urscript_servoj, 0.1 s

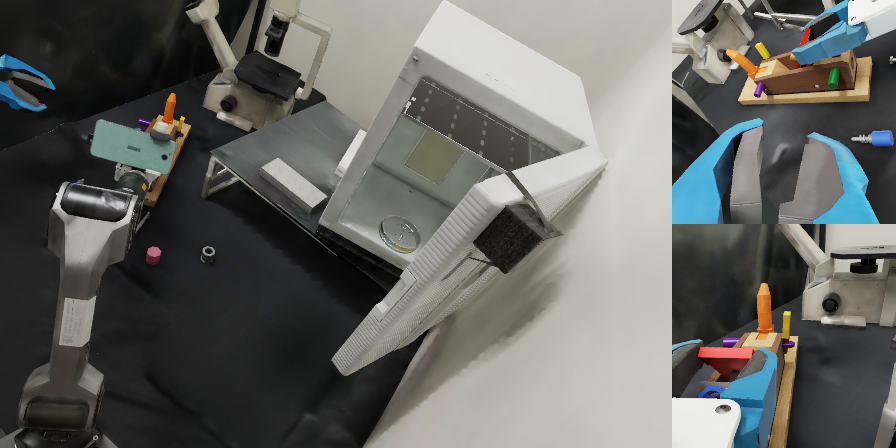R joints 39 118 -60 3 -47 137, 516 102 125, 84 52 -11, 52 -85 -3, 49. L joints 35 65 -55 -57 62 -112, 365 252 200, 78 -40 -47, -61 -63 -48, 30. Camera -174 -509 867, 74 13 -66, 47 -80 37
servoj([0.6790, 2.0542, -1.0459, 0.0610, -0.8244, 2.3906]) # right
rq_move(171) # right
servoj([0.6116, 1.1379, -0.9563, -0.9930, 1.0854, -1.9602]) # left
rq_move(204) # left

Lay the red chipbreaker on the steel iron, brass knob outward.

servoj([0.6798, 2.0648, -1.0181, 0.0596, -0.8795, 2.3925]) # right
rq_move(198) # right
